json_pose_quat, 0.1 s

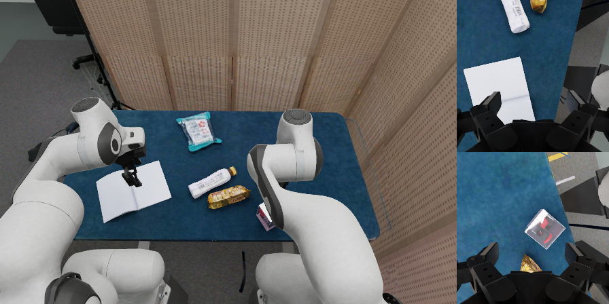R 316 -234 276, -2 -8 -100, -95 33 -1, 85. L 322 269 289, -4 -16 -99, -97 -23 7, 85. Camera -140 -45 1110, 57 1 -82, 3 -100 1
{"right": {"position": [0.316, -0.234, 0.276], "rotation": [0.030, 0.580, -0.814, 0.027], "gripper": 0.085}, "left": {"position": [0.322, 0.269, 0.289], "rotation": [0.073, 0.784, -0.615, 0.034], "gripper": 0.085}}

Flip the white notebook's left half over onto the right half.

{"right": {"position": [0.295, -0.225, 0.249], "rotation": [0.031, 0.475, -0.878, 0.061]}, "left": {"position": [0.314, 0.280, 0.267], "rotation": [0.146, 0.841, -0.519, 0.050]}}
